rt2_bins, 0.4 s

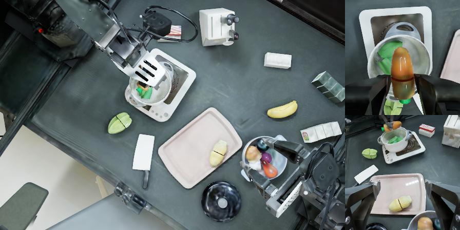R -40 -153 204, 13 83 -54, 95 -26 -19, 65. L -18 152 130, 5 -21 -98, -10 -97 21, 31. Camera -108 8 731, 8 6 -99, 54 -84 -1

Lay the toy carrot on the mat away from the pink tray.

0 128 128 128 128 128 128 0 147 167 128 141 133 128 162
